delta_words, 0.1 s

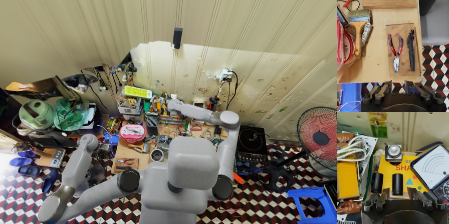R 33 1252 686, -10 92 38, 99 10 3, 36. L -380 1263 319, 17 99 -2, -11 0 -99, 26. Camera 1416, 2 88 47, 100 -2 0

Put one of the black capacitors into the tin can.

R left 2 down 23 away 5 tipnear 1 open 1 L right 0 tipaway 0 open 1
